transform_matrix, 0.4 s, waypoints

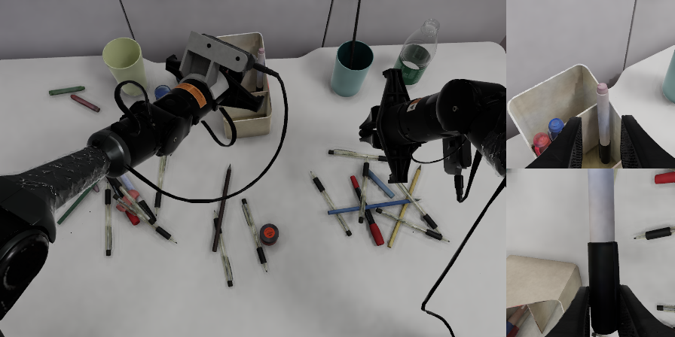R 355 -198 169, 32 29 -90, -94 0 -33, 14. L 477 9 190, 76 -48 -44, -52 -85 3, 22. Camera 18 0 838, 39 -2 -92, -4 -100 0
right matrix: 0.093 -0.943 0.319 0.355 -0.956 0.005 0.292 -0.198 -0.277 -0.332 -0.902 0.169; gripper: 0.014
left matrix: 0.391 -0.522 0.758 0.477 -0.210 -0.852 -0.479 0.009 0.896 0.029 -0.443 0.190; gripper: 0.022

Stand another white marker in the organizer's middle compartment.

right matrix: 0.111 -0.889 0.444 0.432 -0.806 0.180 0.563 -0.092 -0.581 -0.421 -0.697 0.277; gripper: 0.000
left matrix: 0.730 -0.247 0.637 0.419 -0.104 -0.962 -0.253 0.147 0.676 0.119 -0.728 0.133
